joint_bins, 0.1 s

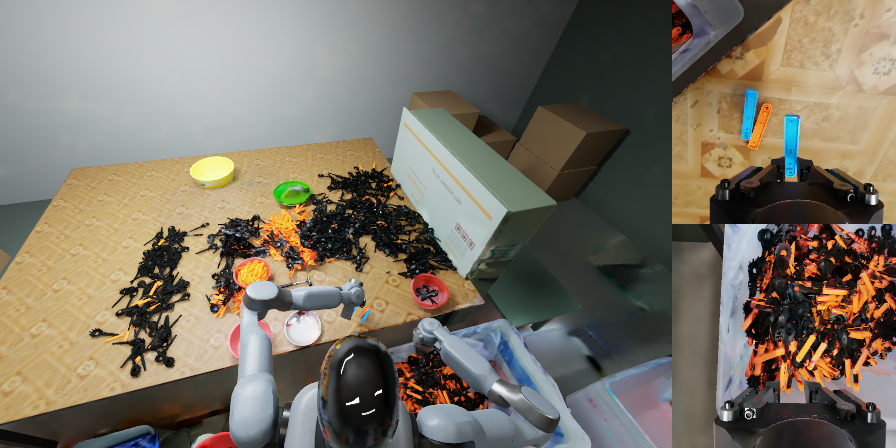R joints -28 28 -27 103 149 18 77, 368 -339 5, 3 -10 -99, -94 -34 1, 24. L joints -22 -73 75 -82 49 -25 52, 574 -52 85, 41 -15 -90, 34 94 0, 12. Camera -109 45 1310, 70 2 -71, 7 -100 3

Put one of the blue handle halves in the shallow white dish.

128 128 128 128 128 128 128 60 128 135 129 121 128 129 129 0
